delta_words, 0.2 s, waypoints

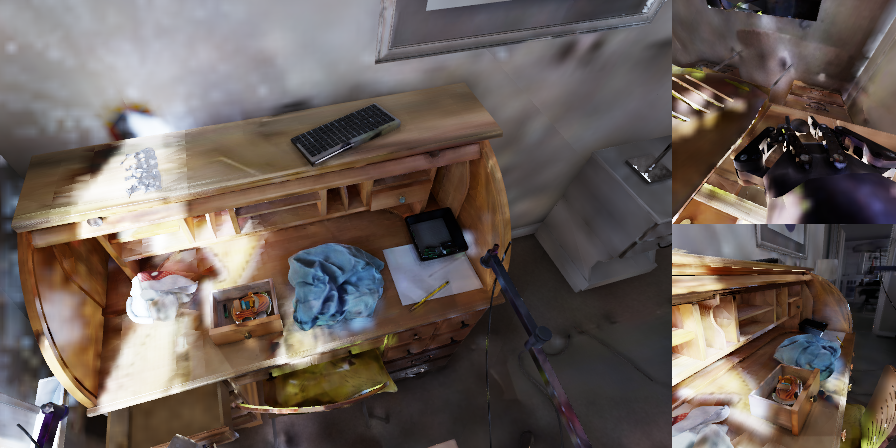R -360 1262 134, 12 92 38, -88 27 -38, 34. Camera 1334, 0 80 60, 100 -1 0

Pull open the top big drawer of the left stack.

R right 12 near 50 tipnear 3 cw 1 tipright 2 close 33
